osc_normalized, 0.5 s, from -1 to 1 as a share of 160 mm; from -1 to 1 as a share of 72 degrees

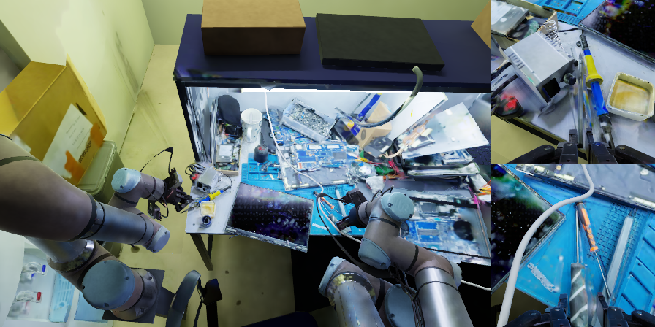R 285 -314 65, 21 12 -97, 51 -86 0, 35. L 344 272 24, 23 -45 -86, -89 -45 0, 11. Camera -85 32 992, 54 3 -84, 8 -100 2

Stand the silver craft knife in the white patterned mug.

[0.000, 0.000, 0.000, 0.000, 0.000, 0.000, 0.21, 0.004, -0.007, -0.015, 0.000, 0.000, 0.000, 0.74]
